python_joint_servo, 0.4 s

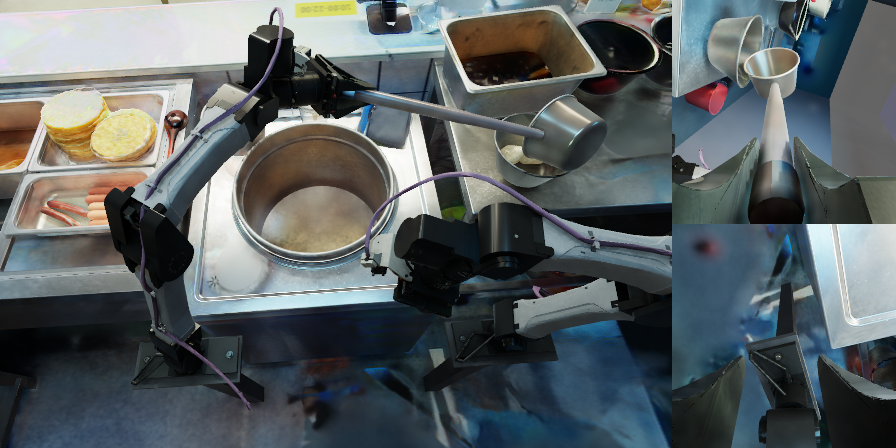R joints 78 67 73 -76 1 3, 43 -140 475, 8 35 -93, 96 -27 -1, 54. L joints -34 110 112 -23 31 -89, 381 -61 632, 38 -87 -30, 27 -21 94, 26. Camera -171 20 1152, 48 -2 -88, -6 -100 -2
right.servo_j([1.356, 1.161, 1.282, -1.326, 0.010, 0.055])
right.gripper.move(0.054)
left.servo_j([-0.594, 1.914, 1.953, -0.396, 0.535, -1.546])
left.gripper.move(0.026)

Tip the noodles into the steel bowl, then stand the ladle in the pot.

right.gripper.move(0.056)
left.servo_j([-0.590, 1.959, 2.172, -0.548, 0.537, -1.537])
left.gripper.move(0.000)
